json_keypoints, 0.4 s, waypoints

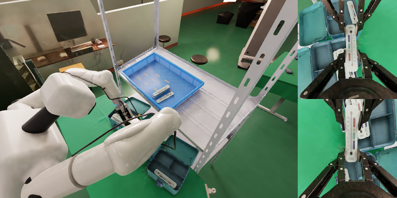R 421 -206 199, -2 27 -96, 100 6 0, 30. L 417 -136 203, 4 -63 -77, -100 -6 0, 32. Camera 178 -517 1047, 44 54 -72, 77 -64 0
{"right": {"points": [423.4, -238.8, 314.2, 396.1, -207.5, 198.8, 446.5, -204.6, 198.7]}, "left": {"points": [412.8, -60.6, 295.9, 391.0, -137.9, 202.9, 443.3, -134.9, 202.9]}}

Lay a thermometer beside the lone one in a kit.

{"right": {"points": [422.8, -238.8, 314.2, 400.5, -207.3, 198.9, 440.5, -204.9, 198.7]}, "left": {"points": [413.3, -58.9, 295.3, 385.8, -136.6, 202.3, 450.0, -132.8, 202.4]}}
